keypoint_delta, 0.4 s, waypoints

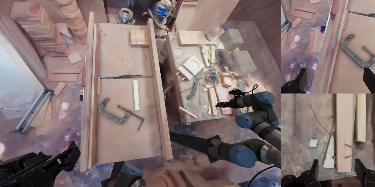R 784 776 140, 0 100 0, 100 0 -5, 59. L -212 413 -78, -16 88 44, 95 1 32, 88. Camera 839, 13 95 28, 99 -14 0

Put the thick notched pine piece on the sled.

R527552496501500501500500500
